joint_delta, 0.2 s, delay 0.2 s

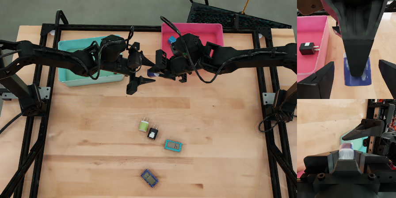R joints -18 101 59 6 -15 80, 113 10 129, 1 81 -58, 0 58 81, 29. L joints 23 97 44 26 21 11, 112 18 127, -2 -91 -42, -100 2 0, 53. Camera -224 27 899, 29 0 -96, 2 -100 0

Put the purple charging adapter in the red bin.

R490463483474494493471 L496465472490496500501
